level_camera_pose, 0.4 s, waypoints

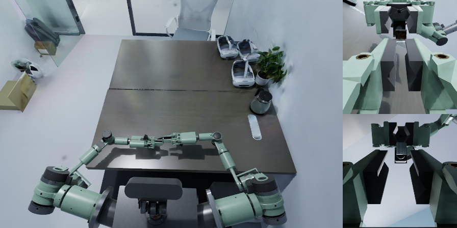R -28 1116 555, -99 10 -2, -3 -50 -87, 21. L -62 1138 541, 100 0 -4, -3 -50 -86, 9. Camera 1249, 1 83 56, 100 -1 0
R493779389401510498497450413021 L484784385600500496497450414009

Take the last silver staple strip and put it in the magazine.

R492778388401510498497451413022 L484784385600500496497450414005
